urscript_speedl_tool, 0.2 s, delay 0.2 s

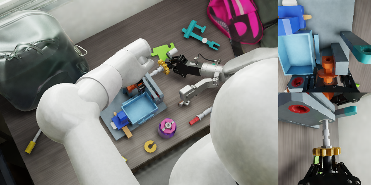R 110 1151 498, -82 45 36, -29 -86 42, 19. L -10 1147 418, 1 100 0, -55 1 83, 47. Camera 1220, 0 95 32, 100 0 0

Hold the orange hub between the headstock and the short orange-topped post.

speedl(in_tool([0.017, -0.001, 0.010, 0.00, 0.00, 0.00]), a=5) # right
rq_move(255) # right
speedl(in_tool([0.001, -0.001, 0.002, 0.00, 0.00, 0.00]), a=5) # left
rq_move(243) # left
